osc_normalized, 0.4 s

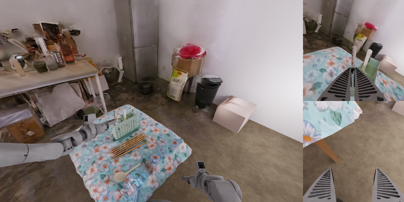R 438 -235 -124, 51 -1 -86, -2 -100 0, 119. L 678 290 146, 85 -40 -35, -27 -89 36, 8. Base. Camera 40 27 721, 84 0 -54, 0 -100 0

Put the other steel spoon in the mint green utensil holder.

[0.000, 0.000, 0.000, 0.000, 0.000, 0.000, -0.99, -0.004, -0.006, -0.032, 0.000, -0.004, 0.001, 1.00, 0.000, 0.000, 0.000]
